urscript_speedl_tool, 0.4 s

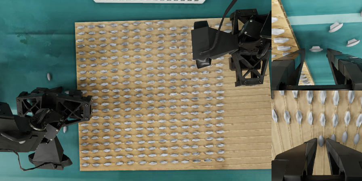R 204 659 111, 0 100 -4, -5 4 100, 6. L -185 670 28, 2 93 36, -100 0 6, 26. Camera 686, -3 100 5, 100 3 0

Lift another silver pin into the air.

speedl(in_tool([-0.002, 0.000, 0.015, 0.02, -0.02, -0.02]), a=5) # right
rq_move(243) # right
speedl(in_tool([0.004, 0.000, 0.011, -0.01, 0.00, 0.00]), a=5) # left
rq_move(144) # left
